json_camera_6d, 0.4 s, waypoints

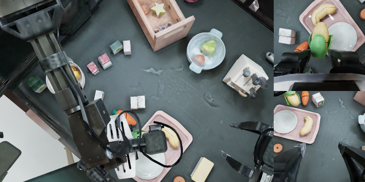R 220 116 529, -63 -23 75, 44 -89 10, 63. L -18 140 627, 27 8 96, 19 97 -14, 38. Camera 731, -1 -13 -99
{"right": {"position": [0.220, 0.116, 0.529], "rotation": [-0.642, -0.392, -0.659, 0.442, -0.891, 0.100], "gripper": 0.063}, "left": {"position": [-0.018, 0.140, 0.627], "rotation": [0.943, -0.219, -0.250, 0.189, 0.972, -0.139], "gripper": 0.038}}

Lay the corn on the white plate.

{"right": {"position": [0.220, 0.116, 0.529], "rotation": [-0.642, -0.391, -0.659, 0.442, -0.892, 0.099], "gripper": 0.063}, "left": {"position": [0.008, 0.197, 0.623], "rotation": [0.949, -0.029, -0.315, -0.039, 0.977, -0.208], "gripper": 0.000}}
